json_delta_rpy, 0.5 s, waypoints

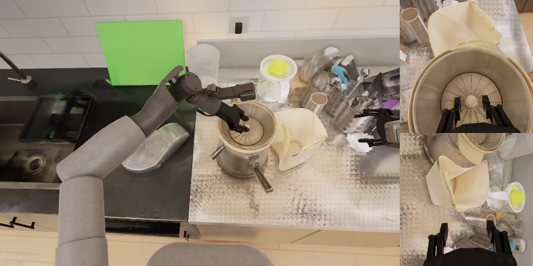R 465 -381 325, 38 55 -74, 81 19 56, 61. L 531 -77 237, 0 -71 -71, -100 0 0, 35. Camera 99 3 911, 50 9 -86, 5 -100 -7

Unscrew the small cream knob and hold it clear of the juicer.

{"right": {"position": {"x": 0.3, "y": -0.2, "z": 0.4}, "rotation": {"roll": -0.1, "pitch": 0.0, "yaw": 0.0}}, "left": {"position": {"x": -0.4, "y": -4.1, "z": -10.2}, "rotation": {"roll": 0.1, "pitch": 0.1, "yaw": 0.0}, "grip": 0.00}}
